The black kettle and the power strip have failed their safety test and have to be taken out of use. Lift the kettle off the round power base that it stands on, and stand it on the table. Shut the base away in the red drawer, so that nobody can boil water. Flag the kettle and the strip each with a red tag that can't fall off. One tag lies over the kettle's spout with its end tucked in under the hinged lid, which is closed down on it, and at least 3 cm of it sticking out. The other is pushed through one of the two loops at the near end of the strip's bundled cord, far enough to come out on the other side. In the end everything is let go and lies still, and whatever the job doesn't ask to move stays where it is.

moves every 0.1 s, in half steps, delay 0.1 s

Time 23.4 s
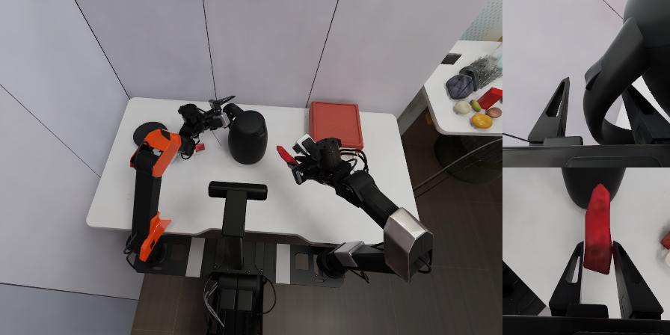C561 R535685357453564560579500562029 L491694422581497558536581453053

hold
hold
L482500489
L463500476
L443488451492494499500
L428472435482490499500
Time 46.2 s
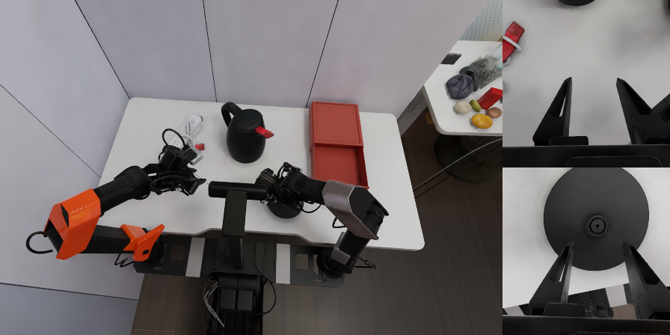C561 R534723340510594533594502467050 L462704351543577547573500432047

R506540513
R509548517
R511542514
R510536512
R507522507
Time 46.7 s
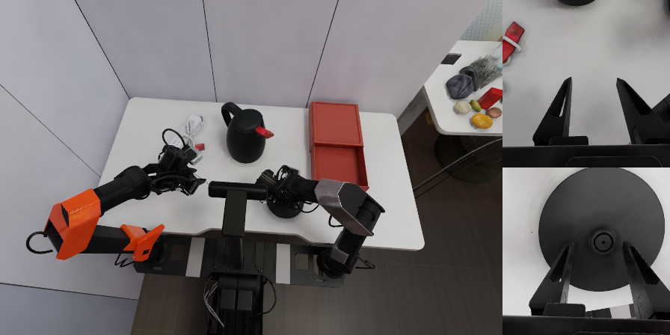C561 R534733344510593534595502467050 L462704351543577547573500431047

R504510501
R506508497
R506508497
R506508497
R506508497
R506508497
R506508497
R506508497497500496460
R506508497497500496460
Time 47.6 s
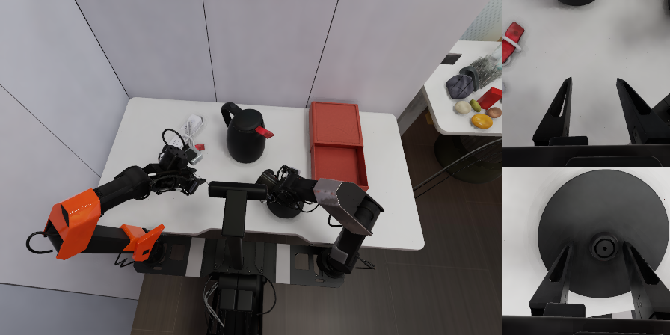C561 R534733345510593535594502467036 L462704351543577547573500431047

R504506497496500499465
R504506497496502499473
R502506498498502498473
R500506500498500500473
R502506500
R504506497
R504506497
R504506497
R504486497
R504466497
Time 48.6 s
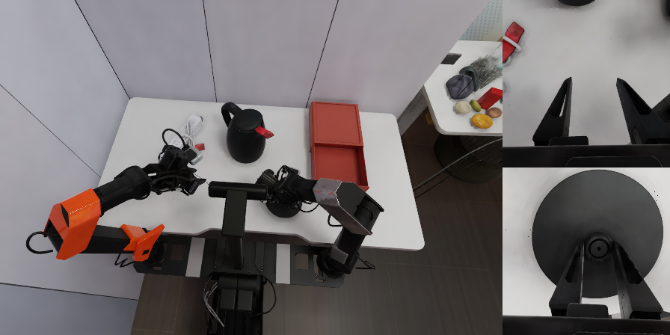C561 R535733344510594534595501467029 L462704351543577547573500431047

R500426502
R495394507
R510380521505500505490
R530382531505496505490
R572424553505494505490
